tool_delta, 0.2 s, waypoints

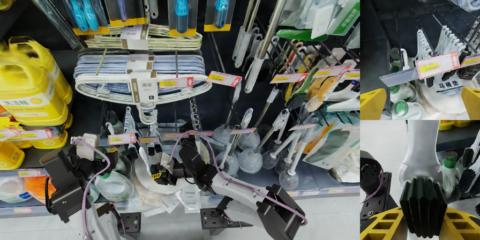R -98 802 308, -93 36 7, 11 9 99, 29. L -269 650 332, 15 47 87, 98 0 -17, 87. Camera 1245, 0 82 57, 100 0 0

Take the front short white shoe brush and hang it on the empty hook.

R525442422538513491471 L511592494449521525492
